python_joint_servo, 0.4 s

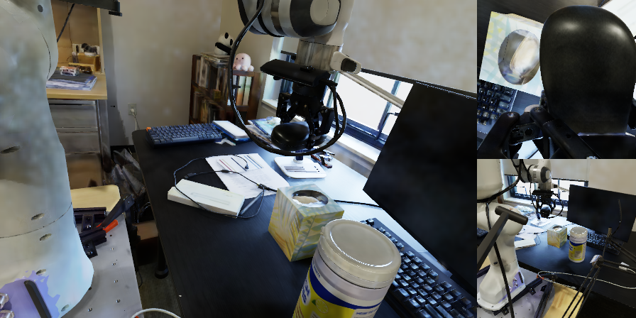R joints -4 2 12 -132 0 135 -3, 515 73 242, 0 1 -100, -21 98 1, 72. Camera 85 -369 455, 48 77 -43, 87 -47 14
arm.servo_j([-0.067, 0.033, 0.211, -2.300, 0.000, 2.355, -0.056])
arm.gripper.move(0.072)

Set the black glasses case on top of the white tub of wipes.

arm.servo_j([-0.122, -0.103, 0.147, -2.404, 0.025, 2.314, -0.188])
arm.gripper.move(0.032)
